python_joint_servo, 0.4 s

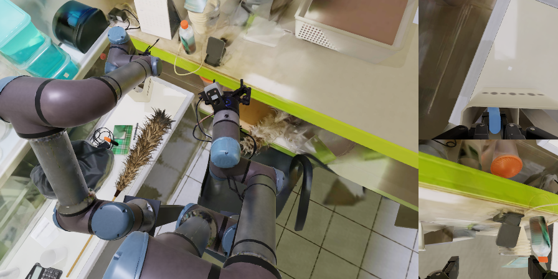R joints 78 -97 147 -209 -73 -6, 509 -102 439, 93 9 -34, -10 99 0, 87. L joints 91 -49 89 -134 -85 -91, 693 379 125, 7 9 -99, -100 -4 -7, 16. Camera 106 -146 1077, 28 11 -95, 15 -99 -7
right.servo_j([1.366, -1.687, 2.564, -3.643, -1.282, -0.100])
right.gripper.move(0.087)
left.servo_j([1.587, -0.852, 1.557, -2.343, -1.487, -1.584])
left.gripper.move(0.016)

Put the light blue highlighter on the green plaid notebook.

right.gripper.move(0.088)
left.servo_j([1.586, -0.937, 1.525, -2.227, -1.487, -1.585])
left.gripper.move(0.000)
